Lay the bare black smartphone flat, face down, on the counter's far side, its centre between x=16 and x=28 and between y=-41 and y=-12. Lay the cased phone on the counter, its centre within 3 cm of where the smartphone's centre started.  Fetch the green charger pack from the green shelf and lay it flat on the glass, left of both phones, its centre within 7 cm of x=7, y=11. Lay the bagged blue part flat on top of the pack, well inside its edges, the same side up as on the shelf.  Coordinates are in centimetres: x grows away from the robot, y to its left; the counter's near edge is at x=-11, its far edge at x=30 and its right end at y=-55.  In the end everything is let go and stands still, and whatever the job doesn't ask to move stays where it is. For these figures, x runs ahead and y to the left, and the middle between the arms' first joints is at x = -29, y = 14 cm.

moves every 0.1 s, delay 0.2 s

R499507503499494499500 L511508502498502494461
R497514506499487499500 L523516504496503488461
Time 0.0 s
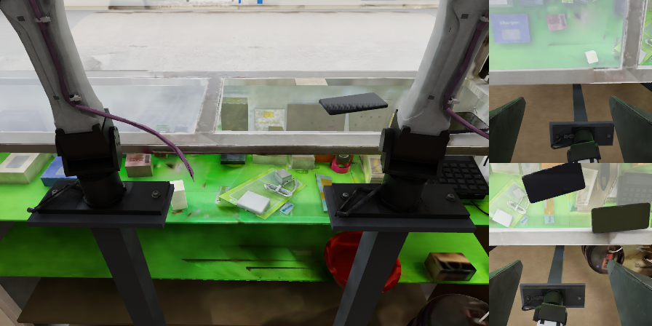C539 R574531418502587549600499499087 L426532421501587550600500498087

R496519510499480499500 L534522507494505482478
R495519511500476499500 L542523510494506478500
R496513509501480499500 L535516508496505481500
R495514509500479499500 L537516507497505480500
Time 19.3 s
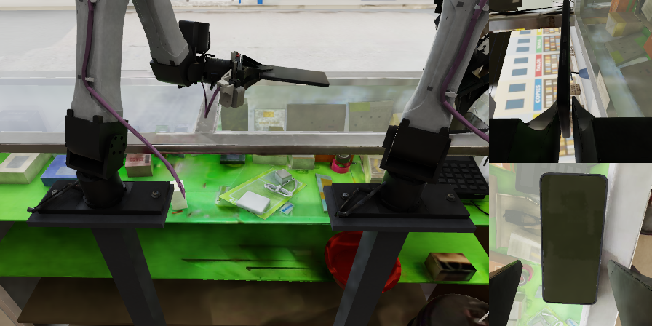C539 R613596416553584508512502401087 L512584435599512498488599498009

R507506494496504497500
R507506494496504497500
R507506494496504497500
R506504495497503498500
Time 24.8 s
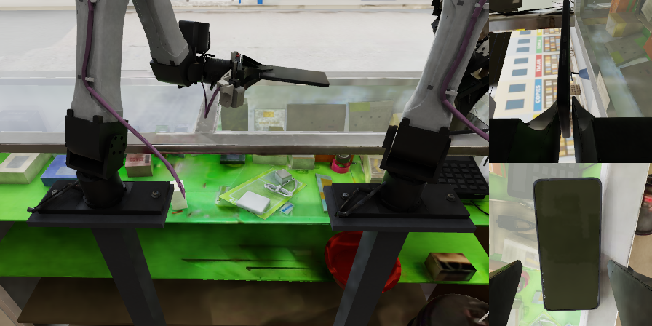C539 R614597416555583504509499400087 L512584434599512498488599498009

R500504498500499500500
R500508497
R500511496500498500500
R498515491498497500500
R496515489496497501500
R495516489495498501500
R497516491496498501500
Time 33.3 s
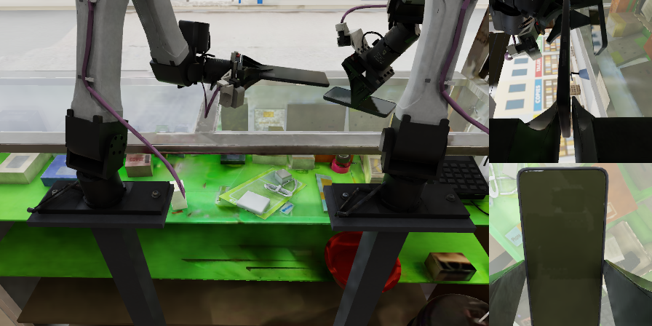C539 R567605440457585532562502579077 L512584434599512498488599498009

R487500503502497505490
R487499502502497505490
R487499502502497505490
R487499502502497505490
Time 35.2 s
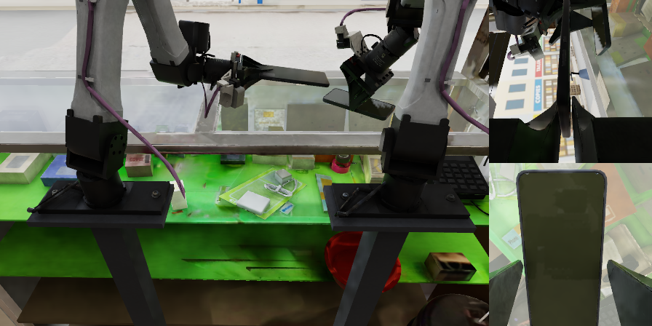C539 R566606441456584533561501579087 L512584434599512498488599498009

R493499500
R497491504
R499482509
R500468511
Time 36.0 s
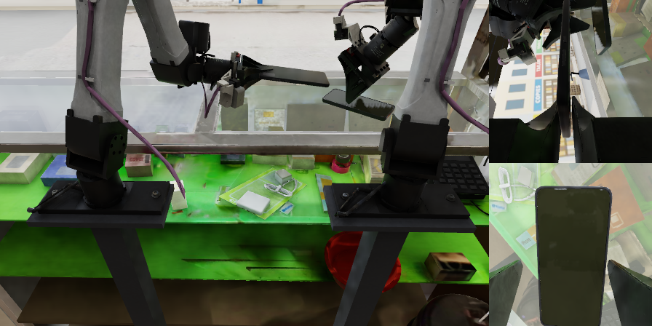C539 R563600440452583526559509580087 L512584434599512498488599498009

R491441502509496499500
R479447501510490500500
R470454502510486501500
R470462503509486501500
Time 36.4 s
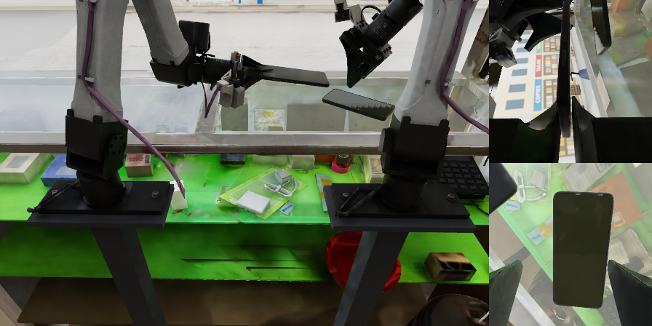C539 R560588439450583525556509582087 L512584434599512498488599498009

R469464502509485502500
R468462502510484502500
R469463503510485502500
R467462502511485502500
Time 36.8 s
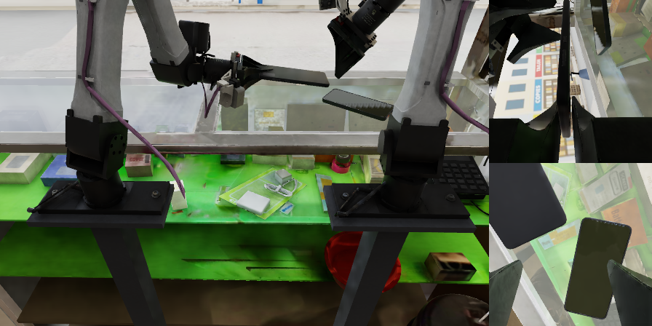C539 R549582437443581516541511591087 L512584434599512498488599498009

R466462500510484503500
R469464500509485503500
R467464501510485503500
R467467501509485503500
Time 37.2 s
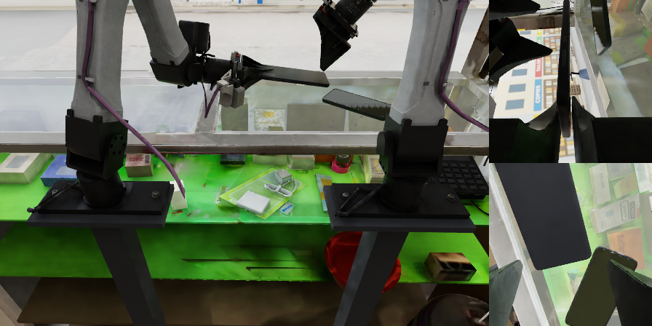C539 R537576435438578508524509597087 L512584434599512498488599498009

R471472500507487503500
R476480502507489503500
R480490502505490502500
R486494502503493501500
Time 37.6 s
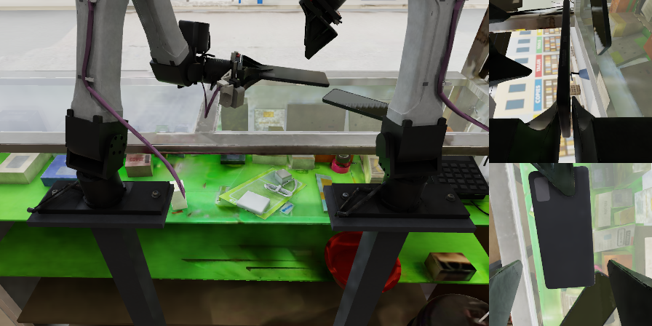C539 R527569434435576503509504599087 L512584434599512498488599498009

R493498504503496501500
R499501505504499500500
R500500504
R501504501
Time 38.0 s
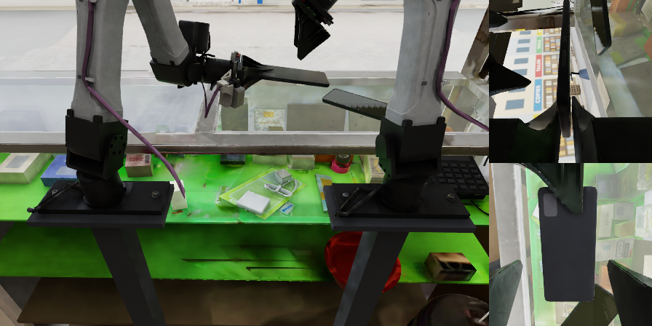C539 R523570433434575500503503600087 L512584434599512498488599498009

R501506500
R501507499
R501506499
R501506499
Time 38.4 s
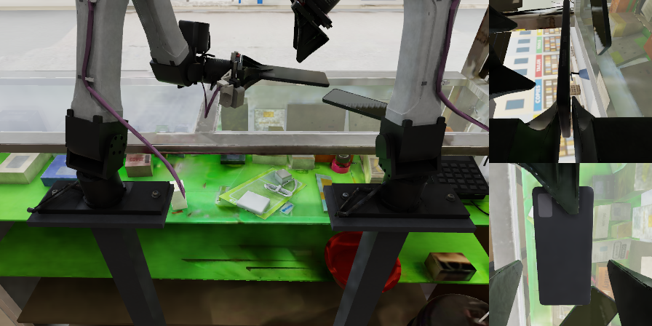C539 R523572434434575500503503600087 L512584434599512498488599498009

R501506499
R501504499
hold
R501498500
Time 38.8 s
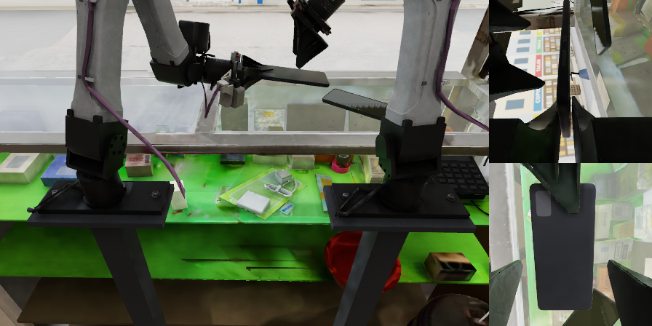C539 R523575434434575500503503600087 L512584434599512498488599498009

R501497501
R501497501
R501497500
R501497500
R501497500
R501497500
R501497500
R501497500
R501497500
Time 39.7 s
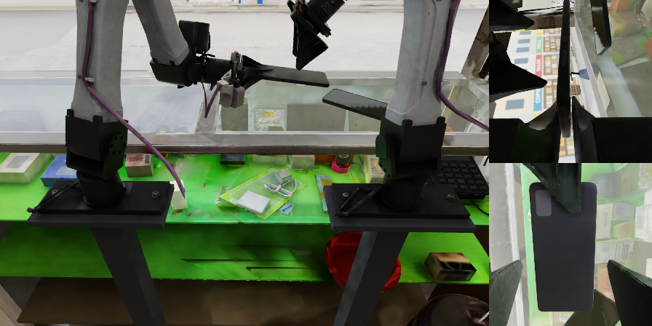C539 R523576434434575500503503600087 L512584434599512498488599498009

R501497500
hold
hold
hold
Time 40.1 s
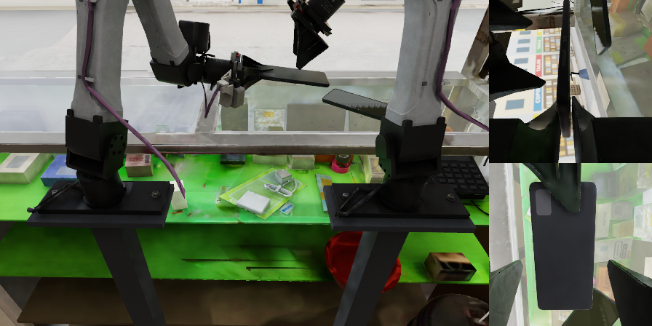C539 R523575434434575501503502600087 L512584434599512498488599498009

hold
R499507500
R498513499500500501500
R498517497
R498514496
R498510497
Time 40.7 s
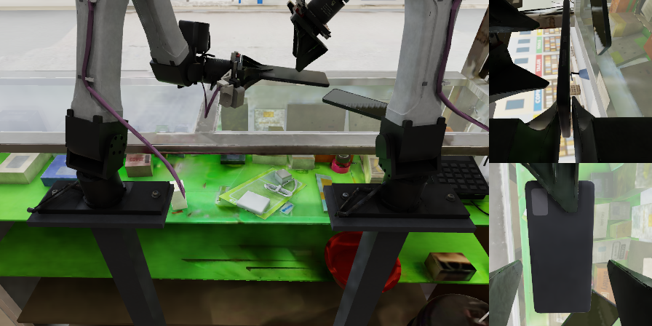C539 R523578434434575502503501600087 L512584434599512498488599498009

R498509498
R498510498
R498510498
R498510498
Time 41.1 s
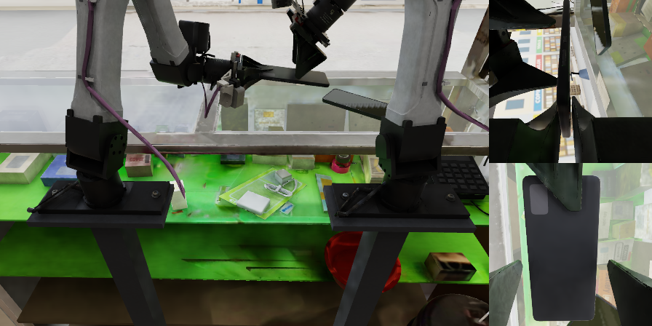C539 R523581434434575502503500600087 L512584434599512498488599498009

R498508498
R498506498
R498504499
R498503499
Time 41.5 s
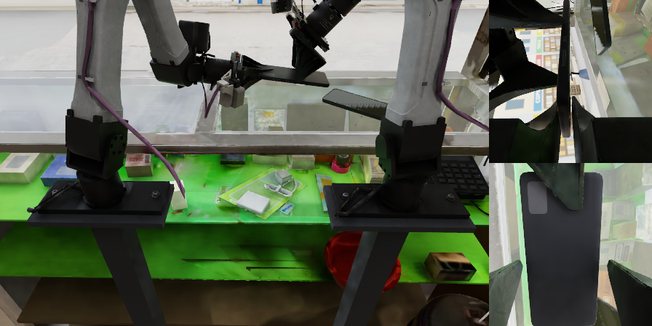C539 R523583433434575502503500600087 L512584434599512498488599498009

R499503499
R499503499
R499503499
R499503499
R499503499
R499503499
R499503499
R499503499
R499502500
R499502500
R500502500
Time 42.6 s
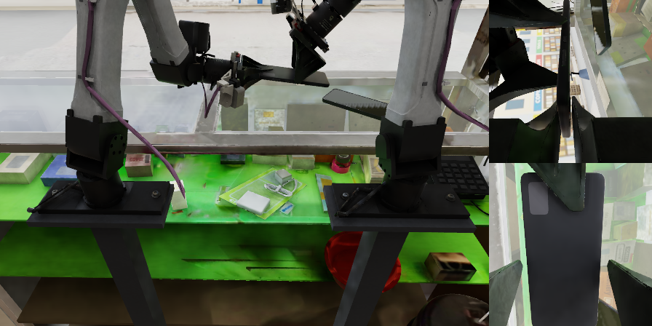C539 R523583433434575501503501600087 L512584434599512498488599498009

hold
hold
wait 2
R500500500500500501460
R500500500500500501460
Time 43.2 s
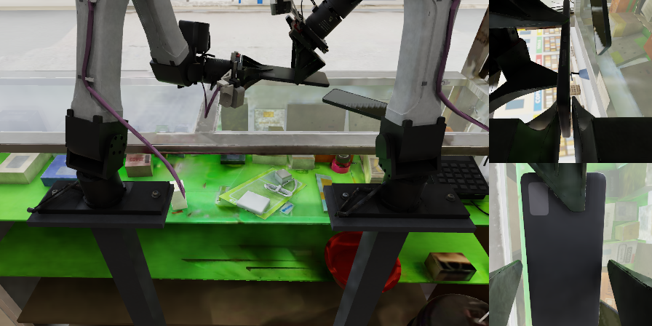C539 R523584433434575501503502600087 L512584434599512498488599498009

R500500500500500500460
R500500500500500500460
R500500500500500500460
L500500500500500500531
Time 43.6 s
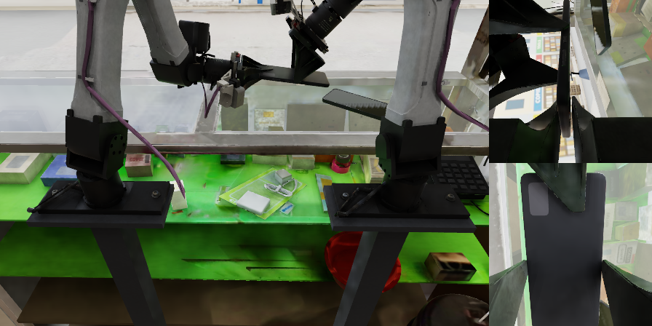C539 R523584433434575501503502600074 L512584434599512498488599498009

L500500500500500500531
L500500500500500500524
R500498501
R500497501
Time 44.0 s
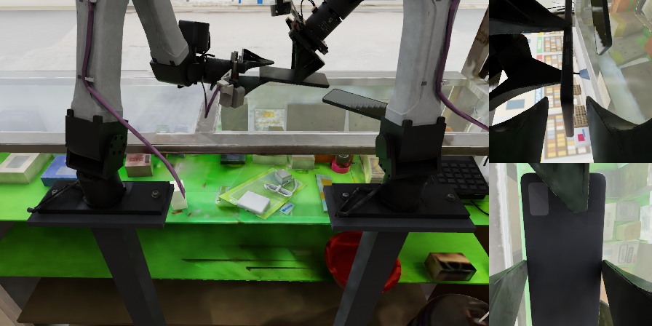C539 R523585433434575500503502600074 L512584434599512498488599498039

R500497501
R500497501
R512499501500501500490
R523500501500502500490
R535502506501504499490
R541503511502504499490
R532503509
R529504516502502499490
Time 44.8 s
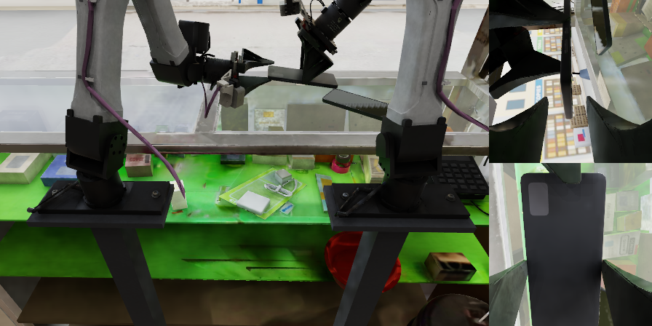C539 R531585434434575503509504600074 L512584434599512498488599498039

R530503526503503498490
R533501532504505498490
R536500535504506497490
R537500534503506496490
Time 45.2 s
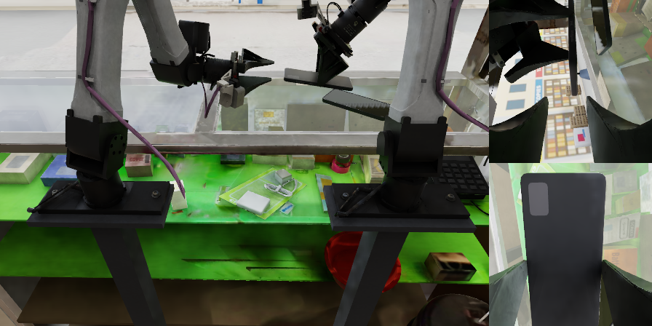C539 R541588439435576505514505599074 L512584434599512498488599498039

R538501535503506496490
R527500525503504497490
R527500524502504497490
R530500527502504496490
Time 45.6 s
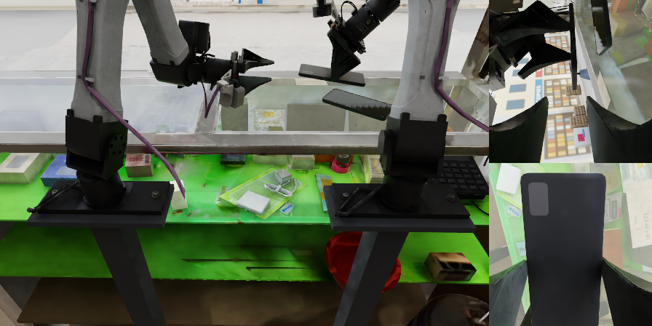C539 R551590448437577510522505597074 L512584434599512498488599498039

R537501534503506496490
R530501524503504496490
R530501523502505496490
R531500526502505496490
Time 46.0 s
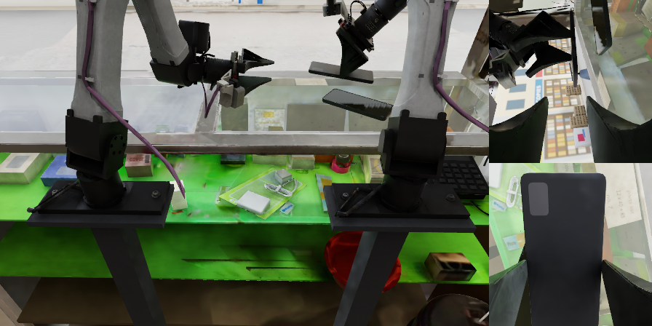C539 R559592456439578514528504596074 L512584434599512498488599498039

R537501532502507496490
R530501522501505496490
R531501521501506496490
R532501525500506496490
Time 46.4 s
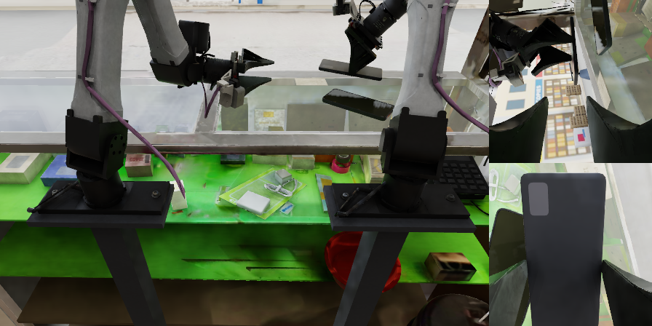C539 R567593463442580518533503594074 L512584434599512498488599498039

R535501529501507496490
R536509526501508496490
R531513520500507497490
R526513516500506497490
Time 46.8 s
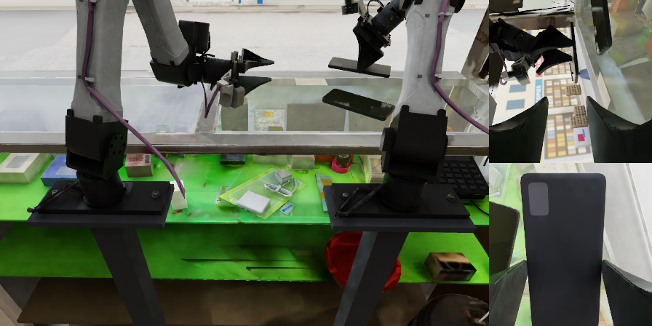C539 R576595471445581521538502592074 L512584434599512498488599498039

R518507510500504498490
R513507506500503498490
R510507504501503498490
R509509504501502498490
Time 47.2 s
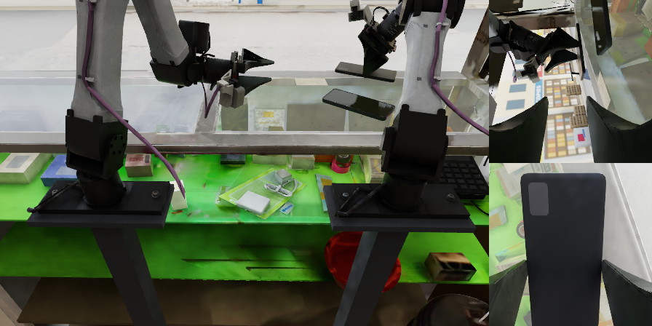C539 R580600474446581522542503591074 L512584434599512498488599498039

R509512501
R508512498
R507514498
R507516496498502499490
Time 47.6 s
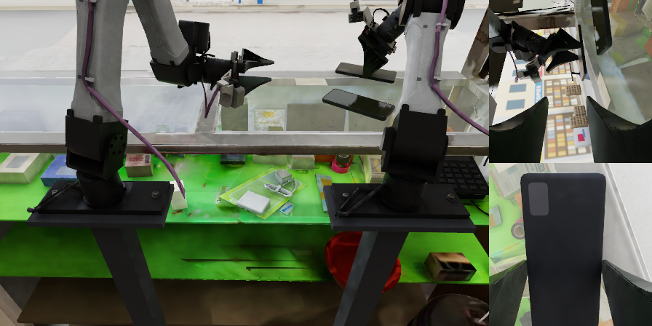C539 R581601476447581524542501591074 L512584434599512498488599498039

R507517496498502499490
R507513496497502499490
R507506497
R507504498
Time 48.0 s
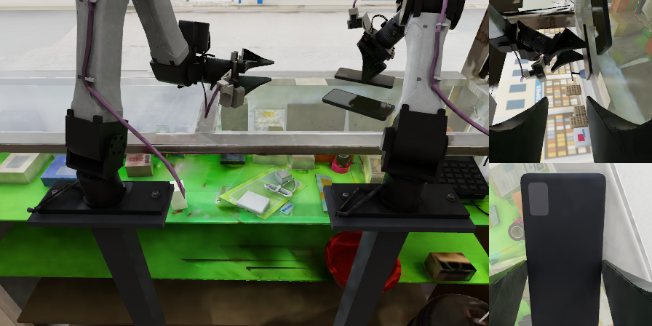C539 R581605476447582523542501591074 L512584434599512498488599498039

R507504498
R507504498
R507504498
R506504499
R505503499
R503501500
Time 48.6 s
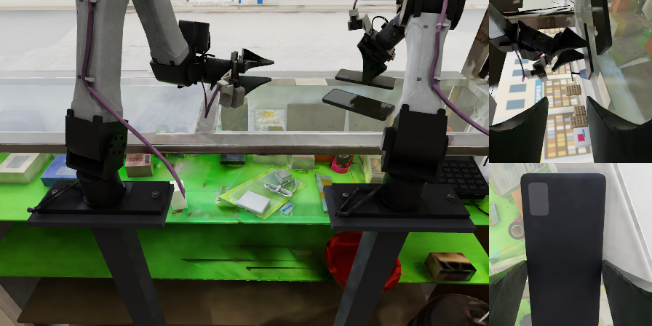C539 R582606475448582523543502590074 L512584434599512498488599498039

hold
R501499501
R502499501
R502499501
R501499501
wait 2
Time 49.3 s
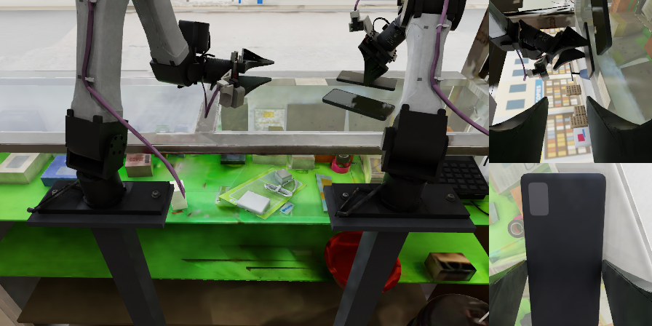C539 R582606475448582523544502590074 L512584434599512498488599498039

hold
R500499501501500500514
R500499501501500500514
R499499500500500500512
hold
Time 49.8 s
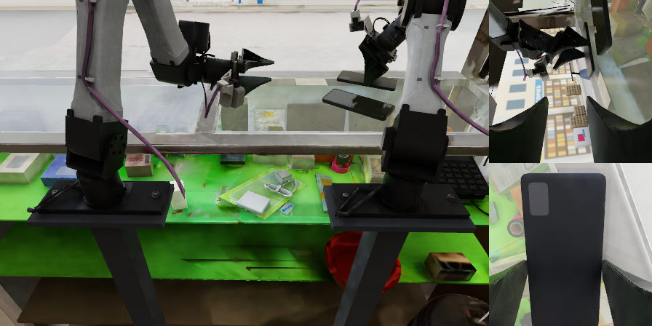C539 R583606475448582523544502590086 L512584434599512498488599498039

hold
hold
hold
R501490504 L505503486498494503514
R501481509 L510505473497489505514
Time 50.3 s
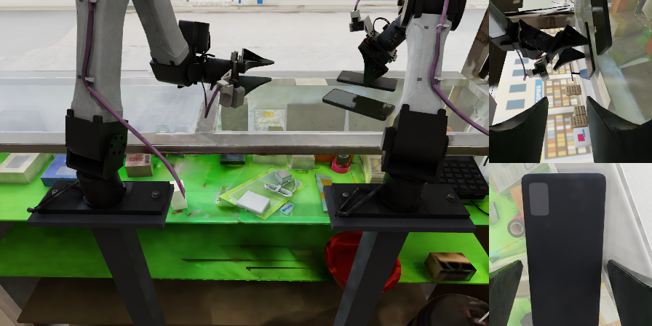C539 R583606475448582523544503590087 L512584434599512498488599498039

R501475509 L512506463496484507508
R500478504 L509504467495479507500
R499484499 L503505478495478506500
R498484495 L499508480495476505500
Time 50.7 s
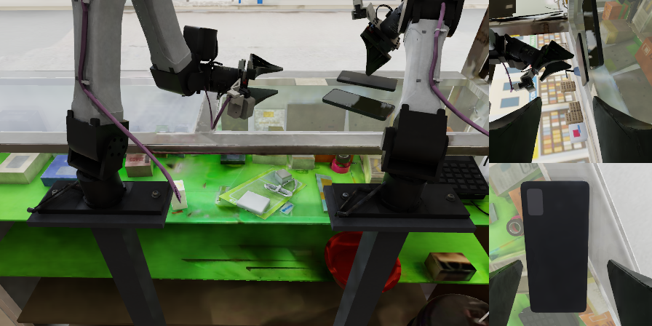C539 R583597478449582525544501590087 L518585420598518504482598496052

R497484492 L496510478495475505500
R496483489 L495510477494476505500
R495477484 L491508479495475504500
R494471480501502501500 L489506479496474503500
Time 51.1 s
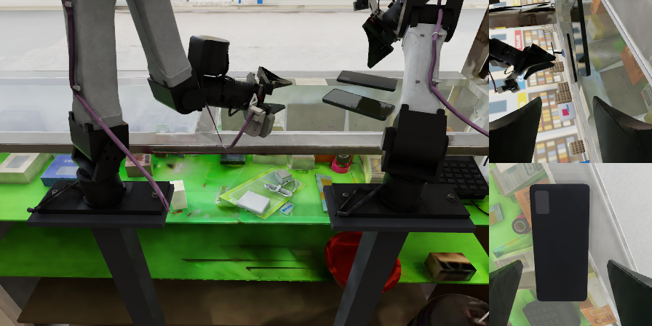C539 R583593476448582523544502590087 L520588407595525517476597489052

R494465479503503500500 L487507476496474503500
R491467472504507502500 L483509478496473503500
R489475465504510503500 L479511480497471502500
R486482459502512505500 L476513482497471502500
